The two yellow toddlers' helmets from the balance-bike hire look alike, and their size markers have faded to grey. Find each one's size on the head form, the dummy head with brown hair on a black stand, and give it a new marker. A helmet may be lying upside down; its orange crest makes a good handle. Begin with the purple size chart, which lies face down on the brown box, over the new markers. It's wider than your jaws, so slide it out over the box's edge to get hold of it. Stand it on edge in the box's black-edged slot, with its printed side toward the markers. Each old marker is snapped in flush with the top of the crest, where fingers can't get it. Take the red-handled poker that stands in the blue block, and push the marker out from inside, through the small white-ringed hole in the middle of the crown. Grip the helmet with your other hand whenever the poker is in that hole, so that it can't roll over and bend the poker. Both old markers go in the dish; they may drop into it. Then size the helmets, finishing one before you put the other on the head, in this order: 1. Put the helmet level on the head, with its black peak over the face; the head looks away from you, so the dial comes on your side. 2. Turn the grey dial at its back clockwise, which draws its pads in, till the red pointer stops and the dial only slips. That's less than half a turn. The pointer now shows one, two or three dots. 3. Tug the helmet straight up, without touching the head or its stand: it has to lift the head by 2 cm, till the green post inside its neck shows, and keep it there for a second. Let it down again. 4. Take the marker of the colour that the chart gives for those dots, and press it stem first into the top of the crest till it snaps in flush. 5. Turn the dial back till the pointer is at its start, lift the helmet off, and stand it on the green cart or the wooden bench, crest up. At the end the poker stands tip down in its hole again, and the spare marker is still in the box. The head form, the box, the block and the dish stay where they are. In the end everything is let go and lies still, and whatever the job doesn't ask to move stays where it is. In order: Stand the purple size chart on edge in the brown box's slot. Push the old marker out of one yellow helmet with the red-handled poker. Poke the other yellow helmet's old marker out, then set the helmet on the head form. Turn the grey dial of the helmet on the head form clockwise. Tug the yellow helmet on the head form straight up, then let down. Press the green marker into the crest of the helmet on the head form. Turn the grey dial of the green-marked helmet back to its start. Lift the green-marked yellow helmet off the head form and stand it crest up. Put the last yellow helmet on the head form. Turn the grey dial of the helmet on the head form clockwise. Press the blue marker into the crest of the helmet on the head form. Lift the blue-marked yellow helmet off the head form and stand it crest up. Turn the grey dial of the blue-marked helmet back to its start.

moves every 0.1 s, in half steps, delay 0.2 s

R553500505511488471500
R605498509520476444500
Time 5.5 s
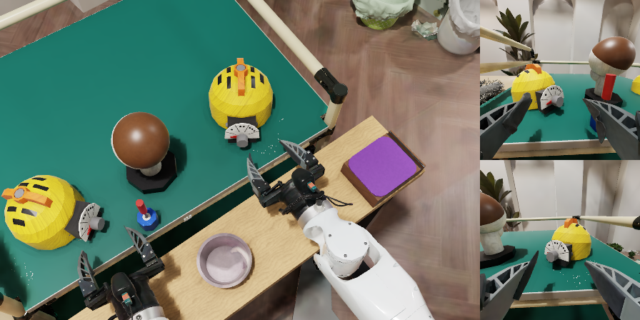C564 R512729367448513584585505552086e592704248 L436727317451512586587498550085e508704195

R641498515525472433500
R635498510525472433500
R635504510526472431500
R633510509525472433500
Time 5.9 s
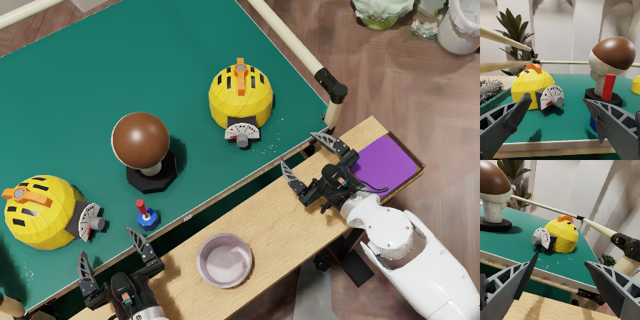C564 R531729369441523577570468564086e611699252 L436727317451512586587498550085e508704195

R635516510523472432460
R635524510523472432460
R635532510523472432460
R637540510523472432460
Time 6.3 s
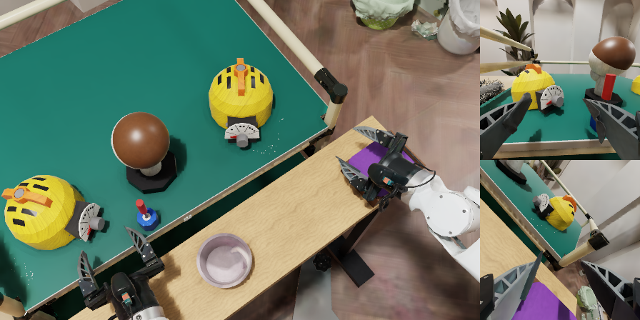C564 R557730371440538570531430564063e633684258 L436727317451512586587498550085e508704195

R629540509520474437460
R619536510519478443475
R583524507513484461495
R553516502508490476500
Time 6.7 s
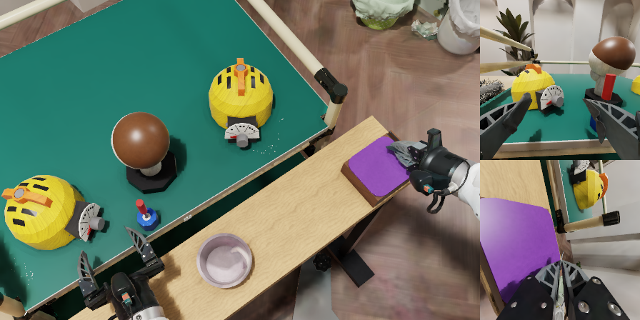C564 R583737373448553567482417552003e644671262 L436727317451512586587498550085e508704195

R523508500505496489500
R510504499
hold
hold
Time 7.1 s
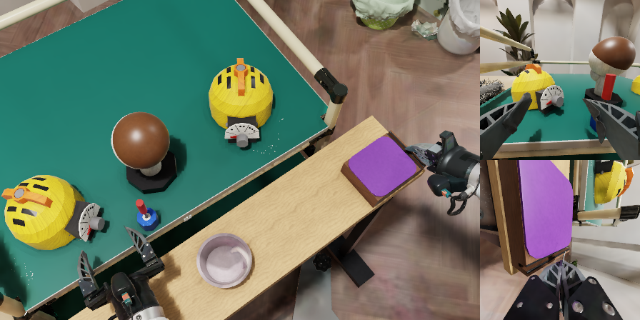C564 R592740374452557567467418546000e646666264 L436727317451512586587498550085e508704195

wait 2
R499506502
R499512502
R499514502
R498512503
R498512503500498500500
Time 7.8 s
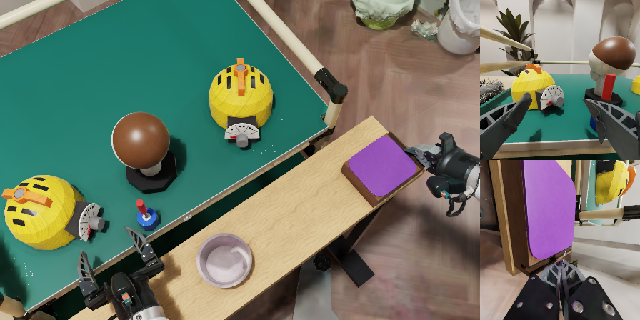C564 R592742374452557567467418546000e646667264 L436727317451512586587498550085e508704195

R500514504
R500500500
R500500500500500500500
hold
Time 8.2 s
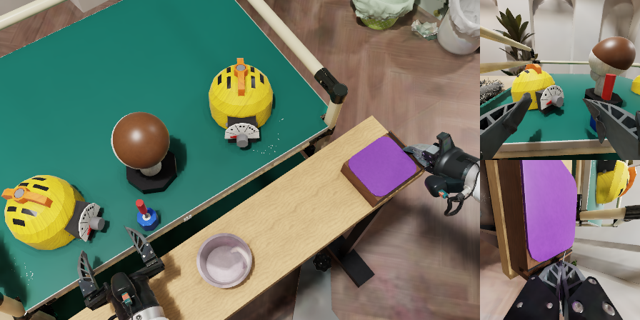C564 R592743375452556567467417545000e646667265 L436727317451512586587498550085e508704195

hold
R491500495
R484500488
R474500481
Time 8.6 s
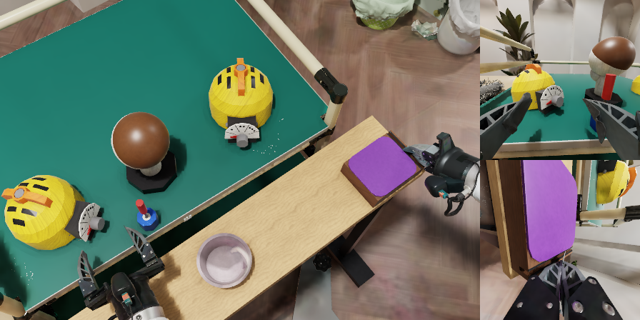C564 R591742375452556567467417545000e646667265 L436727317451512586587498550085e508704195

R473502476
R476506478
R482512484
R483510485
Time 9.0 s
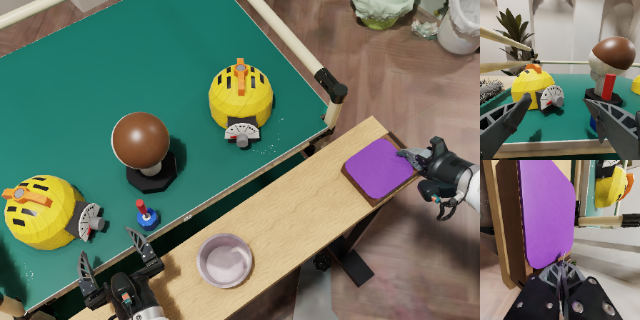C564 R587742372452556568467417545000e645668263 L436727317451512586587498550085e508704195

R481502486
R491478480
R503458472
R488462424525514513514
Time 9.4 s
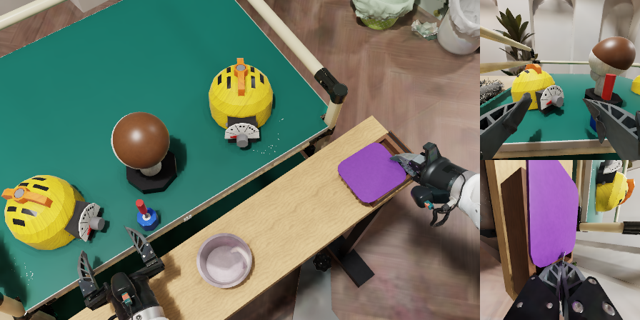C564 R584743369452556567467417545000e645669260 L436727317451512586587498550085e508704195

R465476377548528525510
R440520354548532532521
R423530382550530533514
R430542424535524527512
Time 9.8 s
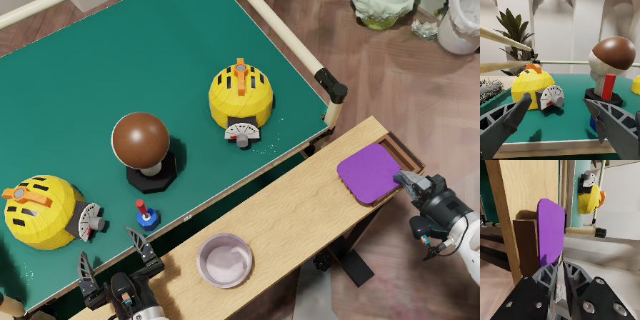C564 R581735353457532584481405526013e639671241 L436727317451512586587498550085e508704195

R441546454523516519505
R472524485514508508500
R489514495
hold
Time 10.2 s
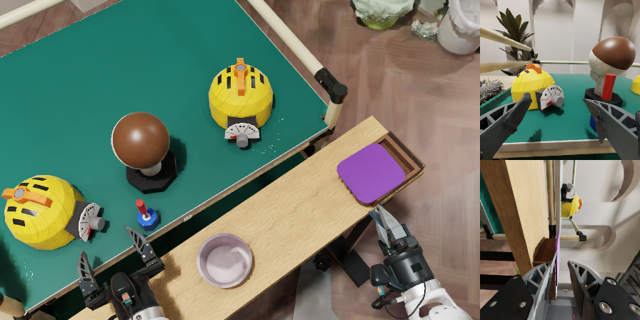C564 R569741339467503594499400503027e622684229 L436727317451512586587498550085e508704195

hold
hold
R488500523498508499500
R477500545496514500500
R472496553497510501500
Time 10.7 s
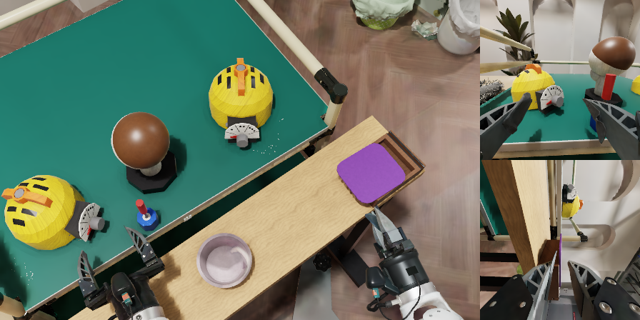C564 R568743339469503595498400503028e620686230 L436727317451512586587498550085e508704195

R478498550
R489500529500500500473
R498500511500500500473
R502502501500500500486
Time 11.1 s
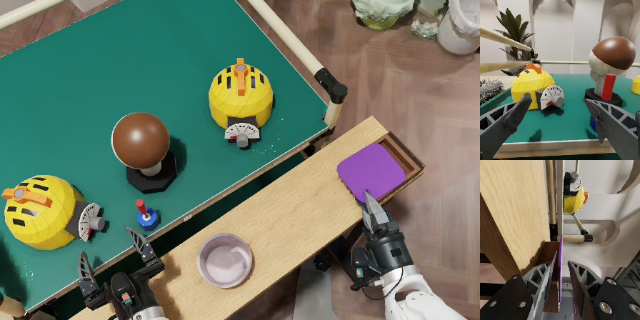C564 R564742348474505596499400504021e616690233 L436727317451512586587498550085e508704195

R502504501
R502504501
R502504501
hold
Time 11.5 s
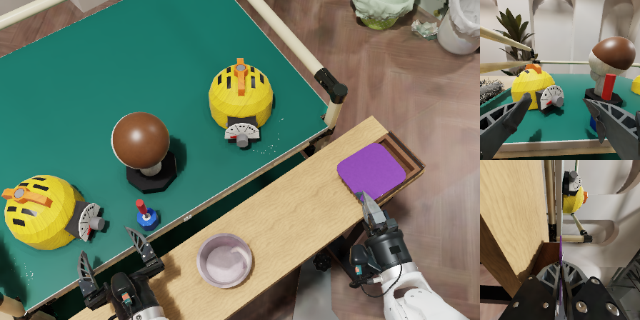C564 R564742349474504596499400504004e616691234 L436727317451512586587498550085e508704195

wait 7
R505482503497500505497
R509460508494500510497
R526440519483498532497
R537428528473494551497
R547424531471494555497
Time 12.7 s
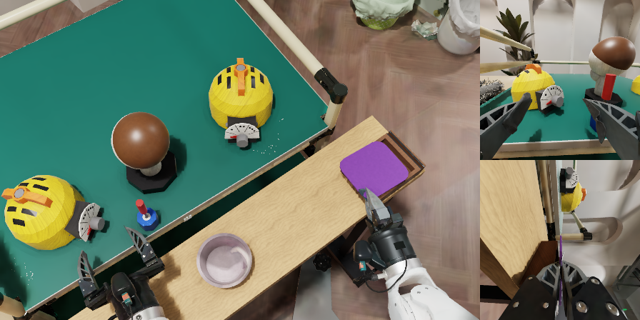C564 R566739350474508596507401510004e619688233 L436727317451512586587498550085e508704195

R548424532471496555497
R553432535471498555497
R557440537471498555497
R552450534471496555497
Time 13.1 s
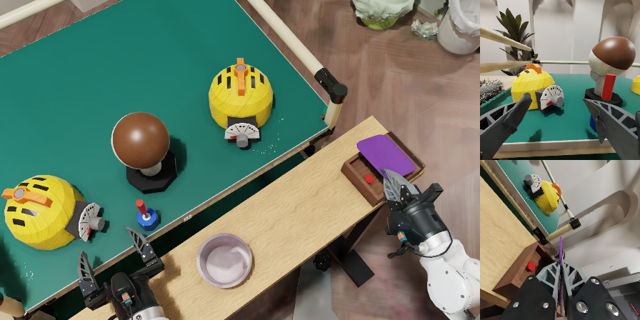C564 R576726357463520591550422537004e628680232 L436727317451512586587498550085e508704195

R552456534469496554497
R553466535469498554497
R555472536467498553497
R550478533471500548497
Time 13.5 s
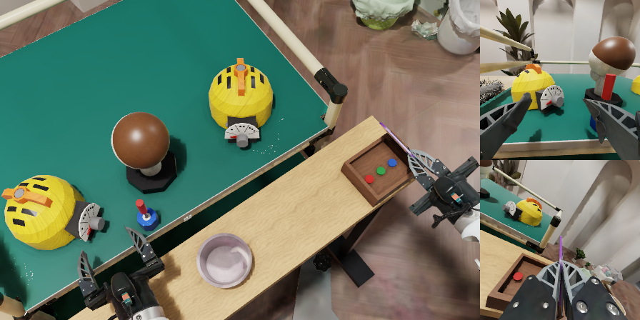C564 R584719363453523585573455552004e633677235 L436727317451512586587498550085e508704195

R544482532475500541497
R530486523483500527497
R520488517491500515497
R507494507497500508497
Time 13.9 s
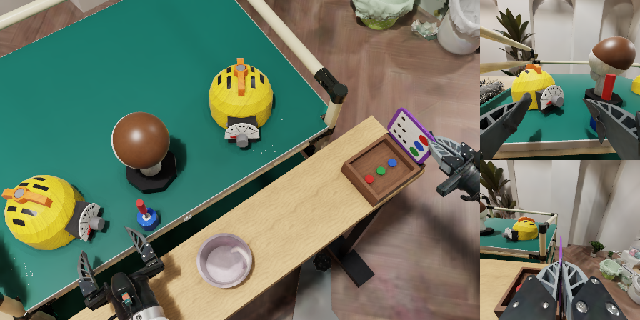C564 R593715368444523580581494559004e636676241 L436727317451512586587498550085e508704195

R502496504
R497496501
R497498501
R497498501
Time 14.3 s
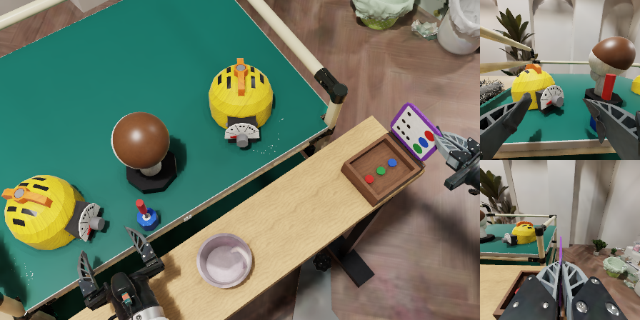C564 R595714370443523579581500559004e637676242 L436727317451512586587498550085e508704195

R497498501
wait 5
R498502499497500501497
R497506498
R498510499
R500514500
R502516501
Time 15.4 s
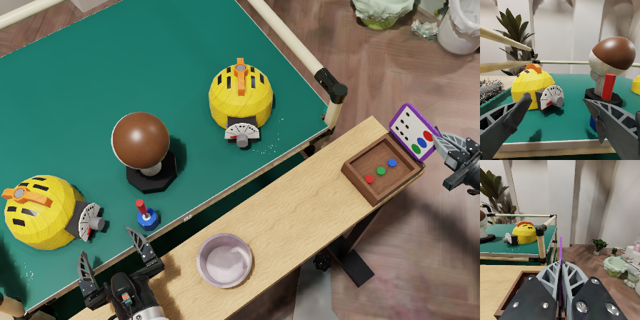C564 R594715370443523579581500559004e637676243 L436727317451512586587498550085e508704195

R500518500498498499497
R499518502495498497497
R497518501493498496497
R497512501
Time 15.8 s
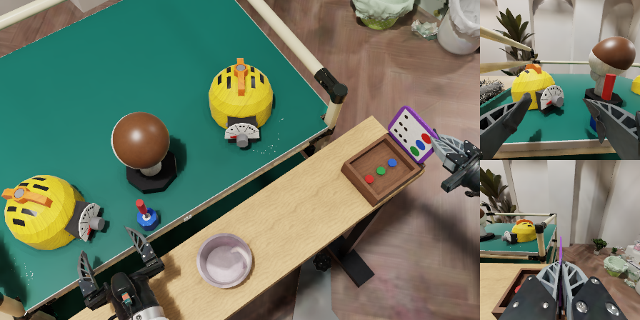C564 R594718370443524579581500559004e636677243 L436727317451512586587498550085e508704195

R497514501495500497497
R497516501493500496497
R497512501495500497497
R497504501
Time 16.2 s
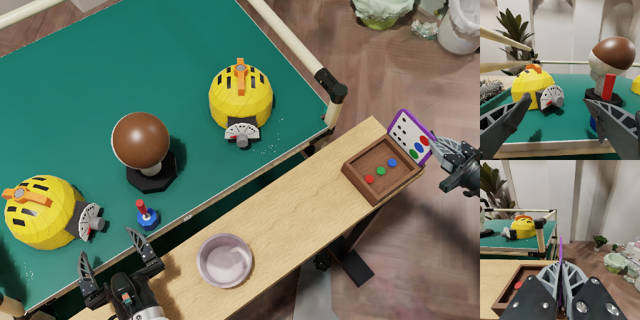C564 R594720370443528578581500559004e637677244 L436727317451512586587498550085e508704195

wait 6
R500500500
hold
hold
hold
